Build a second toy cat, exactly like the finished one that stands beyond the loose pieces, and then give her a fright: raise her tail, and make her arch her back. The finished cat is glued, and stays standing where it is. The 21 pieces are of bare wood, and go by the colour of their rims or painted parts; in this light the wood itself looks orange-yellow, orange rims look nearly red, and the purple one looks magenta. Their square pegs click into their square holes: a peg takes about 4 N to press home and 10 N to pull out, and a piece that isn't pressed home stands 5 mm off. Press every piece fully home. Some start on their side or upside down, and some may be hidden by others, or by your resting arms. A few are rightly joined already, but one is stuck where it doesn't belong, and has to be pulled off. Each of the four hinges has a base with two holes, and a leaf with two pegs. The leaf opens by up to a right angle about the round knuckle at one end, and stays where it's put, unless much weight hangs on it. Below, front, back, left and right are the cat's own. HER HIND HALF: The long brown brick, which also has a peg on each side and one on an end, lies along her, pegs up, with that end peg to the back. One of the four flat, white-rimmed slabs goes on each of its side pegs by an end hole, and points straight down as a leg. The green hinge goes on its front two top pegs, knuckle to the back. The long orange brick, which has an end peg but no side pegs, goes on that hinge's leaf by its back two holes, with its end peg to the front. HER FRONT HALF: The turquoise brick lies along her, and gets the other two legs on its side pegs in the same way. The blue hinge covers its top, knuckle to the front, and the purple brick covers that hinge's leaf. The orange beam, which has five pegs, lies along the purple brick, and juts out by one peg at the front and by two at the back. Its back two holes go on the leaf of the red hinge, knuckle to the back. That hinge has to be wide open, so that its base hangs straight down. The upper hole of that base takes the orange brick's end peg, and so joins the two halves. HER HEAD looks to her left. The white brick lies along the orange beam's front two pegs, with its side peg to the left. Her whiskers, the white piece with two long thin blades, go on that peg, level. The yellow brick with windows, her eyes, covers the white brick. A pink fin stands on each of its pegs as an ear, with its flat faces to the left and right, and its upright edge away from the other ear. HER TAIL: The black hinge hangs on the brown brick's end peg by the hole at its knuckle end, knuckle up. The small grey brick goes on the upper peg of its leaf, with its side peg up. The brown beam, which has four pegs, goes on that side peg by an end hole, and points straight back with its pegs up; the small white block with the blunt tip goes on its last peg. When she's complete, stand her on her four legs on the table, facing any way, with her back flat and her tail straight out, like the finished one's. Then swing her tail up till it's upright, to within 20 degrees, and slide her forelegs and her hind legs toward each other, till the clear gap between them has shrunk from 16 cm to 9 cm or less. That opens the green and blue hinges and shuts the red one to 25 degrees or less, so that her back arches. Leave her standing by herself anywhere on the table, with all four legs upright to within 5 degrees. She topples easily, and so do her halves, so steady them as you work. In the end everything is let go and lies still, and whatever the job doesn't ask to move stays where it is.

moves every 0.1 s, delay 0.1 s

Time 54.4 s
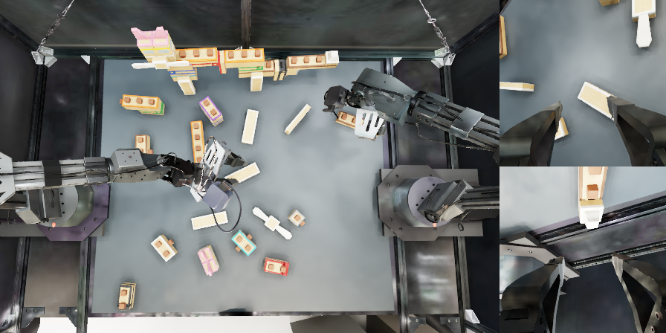C583 R592696301552585490533491594048 L496697265577564500457552426048

L505483539512490500500
L503484541513490502500
L502484536512491502500
L498485537511491504500
